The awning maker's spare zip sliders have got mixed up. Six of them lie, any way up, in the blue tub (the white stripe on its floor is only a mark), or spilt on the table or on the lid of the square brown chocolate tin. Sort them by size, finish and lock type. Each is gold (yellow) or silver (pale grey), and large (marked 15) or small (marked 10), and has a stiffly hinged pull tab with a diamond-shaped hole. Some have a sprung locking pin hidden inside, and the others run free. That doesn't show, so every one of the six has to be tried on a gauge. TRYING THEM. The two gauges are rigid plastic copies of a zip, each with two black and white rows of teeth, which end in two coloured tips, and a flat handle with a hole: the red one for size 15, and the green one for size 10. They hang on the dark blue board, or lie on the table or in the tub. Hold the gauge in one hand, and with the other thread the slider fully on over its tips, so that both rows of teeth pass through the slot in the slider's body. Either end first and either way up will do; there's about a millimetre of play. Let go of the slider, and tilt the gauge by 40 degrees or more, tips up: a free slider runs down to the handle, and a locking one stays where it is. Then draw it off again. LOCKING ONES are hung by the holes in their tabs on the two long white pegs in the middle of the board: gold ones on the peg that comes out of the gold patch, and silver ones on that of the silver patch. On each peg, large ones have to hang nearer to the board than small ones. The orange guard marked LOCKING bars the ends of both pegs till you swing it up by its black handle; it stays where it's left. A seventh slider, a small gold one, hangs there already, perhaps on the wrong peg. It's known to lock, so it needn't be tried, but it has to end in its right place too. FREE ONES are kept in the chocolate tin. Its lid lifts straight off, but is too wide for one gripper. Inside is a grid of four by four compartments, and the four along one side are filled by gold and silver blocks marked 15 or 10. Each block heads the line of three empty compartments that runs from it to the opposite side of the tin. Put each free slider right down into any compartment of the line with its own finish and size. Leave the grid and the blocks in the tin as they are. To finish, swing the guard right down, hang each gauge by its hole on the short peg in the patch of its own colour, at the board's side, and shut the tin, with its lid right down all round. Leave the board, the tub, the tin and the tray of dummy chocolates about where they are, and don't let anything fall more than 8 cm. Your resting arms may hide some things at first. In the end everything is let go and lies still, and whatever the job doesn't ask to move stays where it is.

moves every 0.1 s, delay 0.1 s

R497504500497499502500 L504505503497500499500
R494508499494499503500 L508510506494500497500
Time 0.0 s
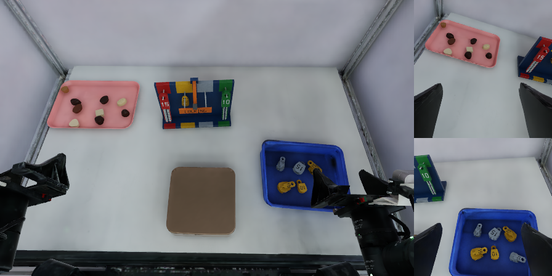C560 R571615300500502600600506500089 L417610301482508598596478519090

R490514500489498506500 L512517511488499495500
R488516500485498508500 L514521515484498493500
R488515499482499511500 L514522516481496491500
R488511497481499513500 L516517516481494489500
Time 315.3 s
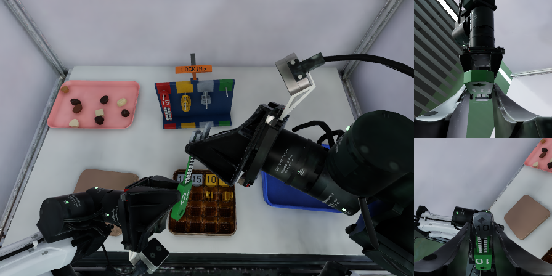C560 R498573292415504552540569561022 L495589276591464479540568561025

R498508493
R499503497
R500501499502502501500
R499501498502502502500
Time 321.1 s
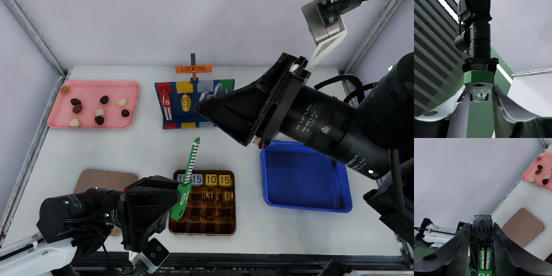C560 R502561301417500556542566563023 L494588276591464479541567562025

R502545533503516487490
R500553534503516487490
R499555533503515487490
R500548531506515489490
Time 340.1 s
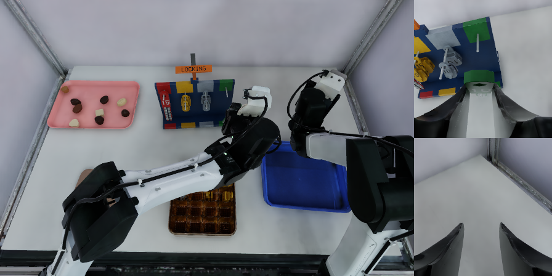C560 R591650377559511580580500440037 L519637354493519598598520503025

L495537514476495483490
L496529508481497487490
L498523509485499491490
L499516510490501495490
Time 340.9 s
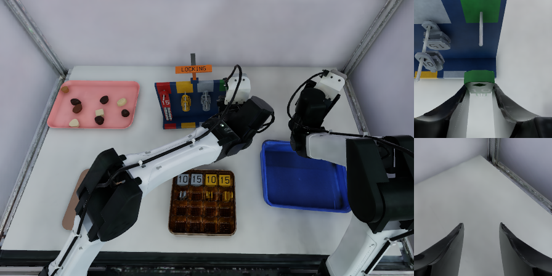C560 R591650377559511580580500440037 L517649361491542590600503508025

L502501513496502498490
L501502512497502498490
L501502511497502498490
L501501508497502499490
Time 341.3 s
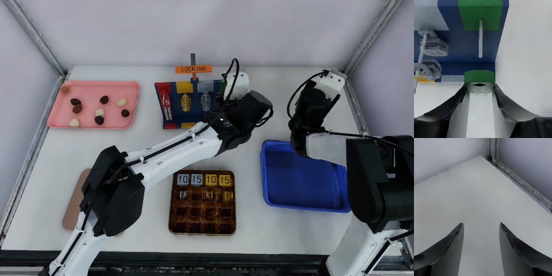C560 R591650377559511580580500440037 L516650364491544590600502509025

L502499507498502499490
L502498505
L502498504
L502498504
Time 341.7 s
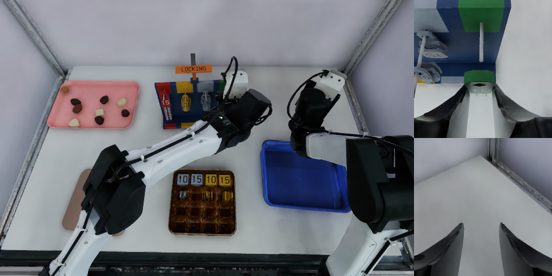C560 R591650377559511580580500440037 L516650365492544589600501509025

L502498504
L501499504
L500500503
hold
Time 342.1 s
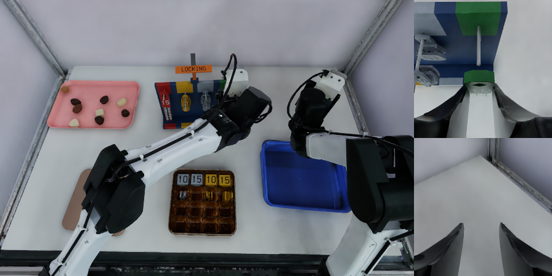C560 R591650377559511580580500440037 L517650366493545589600500508025

hold
hold
hold
hold
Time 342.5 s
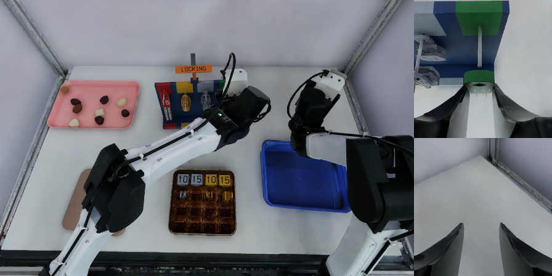C560 R591650377559511580580500440037 L517650366493546589600500507025

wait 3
L500498502
L500498504501499499490
L500499504
L499500502
L498502501
L498501502
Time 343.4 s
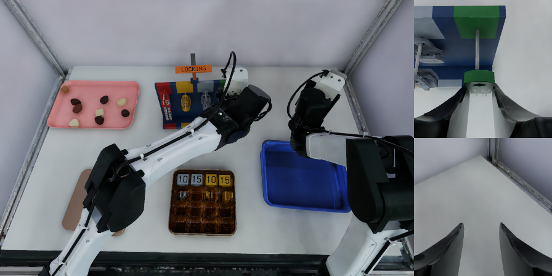C560 R591650377559511580580500440037 L517649367494545589600500507025

L498501501
L498501501
L498501501
L498501501
L498501501
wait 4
L500501502
L499501505
L499501505
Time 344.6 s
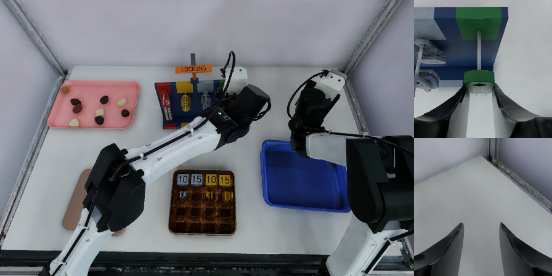C560 R591650377559511580580500440037 L517650367493545589600500508025

L500499504
L501496503
L501496503
L501495503
L501496503
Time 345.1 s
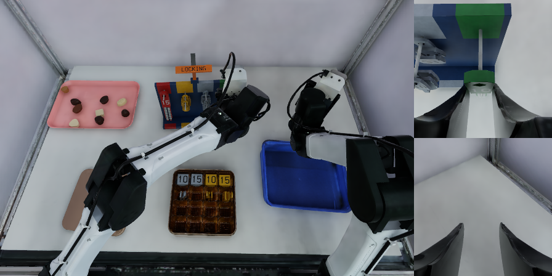C560 R591650377559511580580500440037 L516651368493546589600501508025

L501495503
L500496502
L500497501
L502499499
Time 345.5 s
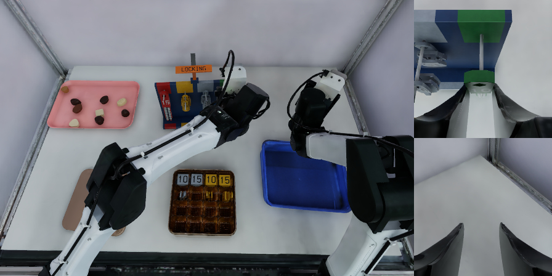C560 R591650377559511580580500440037 L516650369492545589600500508025

L502499499
L502499498
L502499499
L502499499
L502499499
L502500499
L502500499
L501500499
L501500498
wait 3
L500500500
L500500502499501501490
L500500504
L501500505498502501490
L501501508498502501490
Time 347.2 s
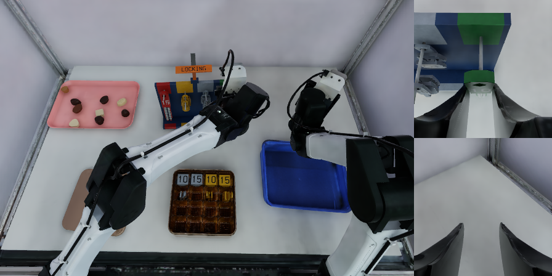C560 R591650377559511580580500440037 L516649369493545589600499508025

L500504509498502502490
L499505509
L498504510
L497503511
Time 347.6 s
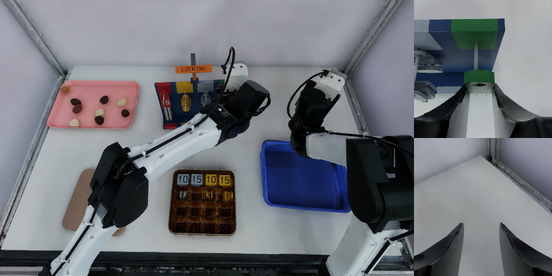C560 R591650377559511580580500440037 L517650371494545589600500507025

L497503511
L496502511
L496503511
L496503510
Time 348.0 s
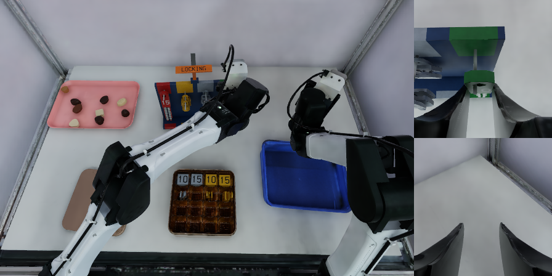C560 R591650377559511580580500440037 L517650373494545589600500506025

L497503508
L497502505
L497502504
L497502503
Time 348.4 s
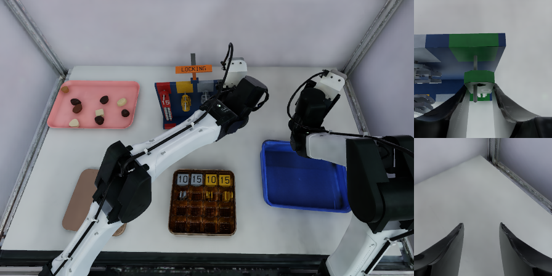C560 R591650377559511580580500440037 L517650374494545589600500506025

L497502503
L497502503
L497502502
L498503501
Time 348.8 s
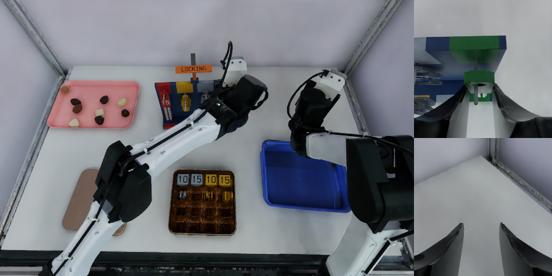C560 R591650377559511580580500440037 L517650375495546589600500506025

L499503500
L499503499
L499502499
hold
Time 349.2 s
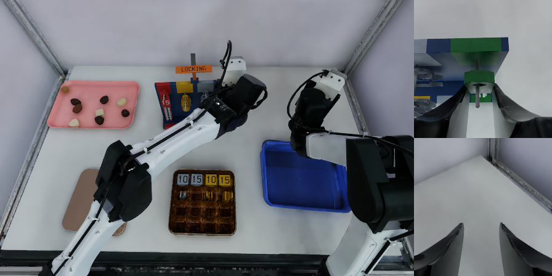C560 R591650377559511580580500440037 L517650375494546589600500506025

hold
L499501499499500500516
L500501499499500500516
L500501500500500500515
hold
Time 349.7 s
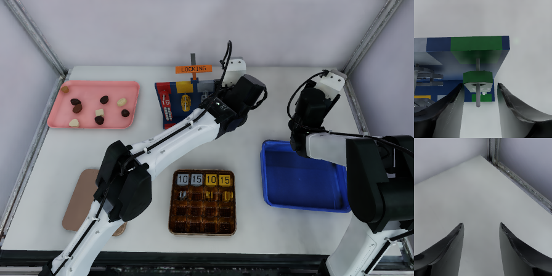C560 R591650377559511580580500440037 L516651375494546588600501506039

hold
hold
hold
L501498491
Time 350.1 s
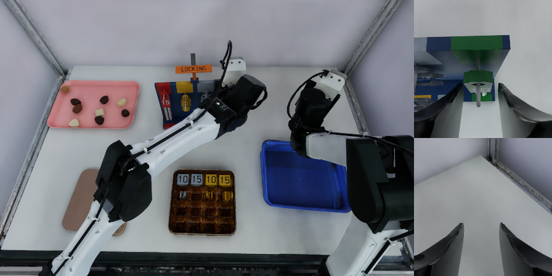C560 R591650377559511580580500440037 L516651375494547588600501506040

L502498481
L502496467
L504484456
L501451456508499495500
L497427461513498492500
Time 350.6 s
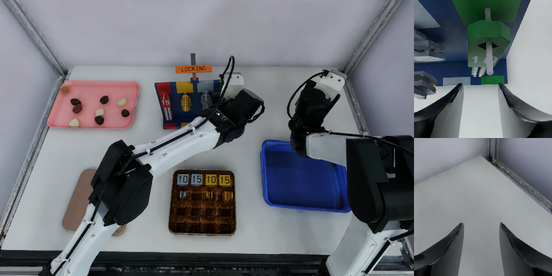C560 R591650377559511580580500440037 L514660367492552585600509504040

L494431477513497492500
L483426490514496492500
L473428499514496495500
L463429502513496498500
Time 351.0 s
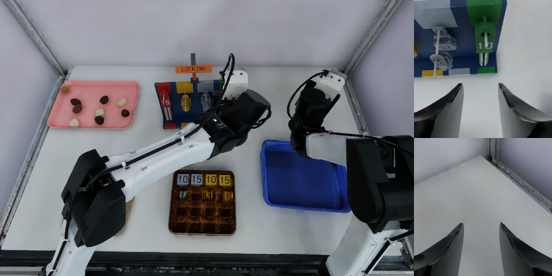C560 R591650377559511580580500440037 L514642358496544590600502503040

L458421507513497499500
L467434508512497499496
L466435511512497499500
L466439513511498501500
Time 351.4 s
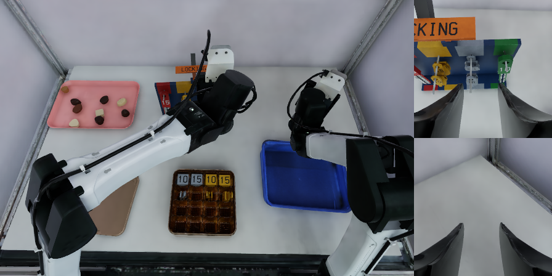C560 R591650377559511580580500440037 L505623360495535594600500505038

L470452516509499502500
L474457517509499500500
L482461515509500498500
L491464511508502497500
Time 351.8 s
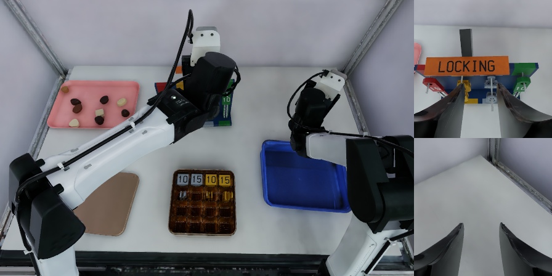C560 R591650377559511580580500440037 L496616366491530595600504508036

L495464508508502496500
L495465508508502496500
L494464509509501495500
L494466509508501495500
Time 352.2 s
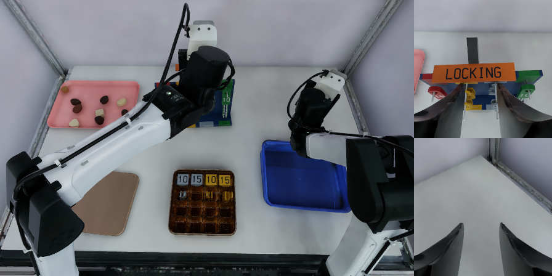C560 R591650377559511580580500440037 L494614368492528596600505507036

L494467508508500495500
L494467507508500495500
L496471505507500495500
L497474503506500496500
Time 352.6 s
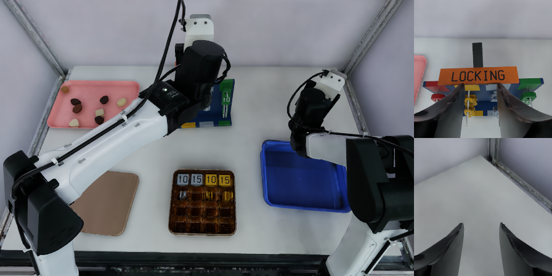C560 R591650377559511580580500440037 L493611371492526596600504507036

L498475502506500496500
L498476502505500496500
L498477501505500496500
L498478501505500496500
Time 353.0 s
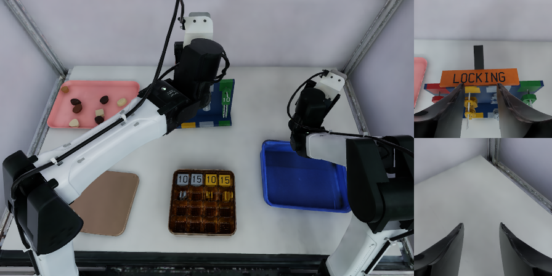C560 R591650377559511580580500440037 L493610371492525597600504507036

L498481500504500496500
L499485499503501497500
L499487498503501498500
L499489498502501498500
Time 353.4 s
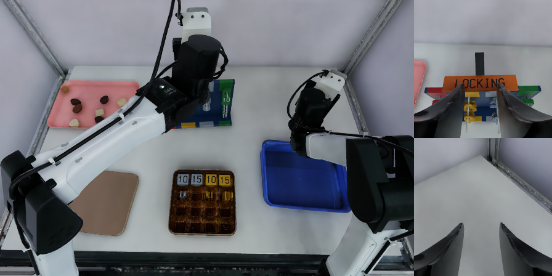C560 R591650377559511580580500440037 L493608372493523597600502507036

L499493498
hold
L501505500
L501507501
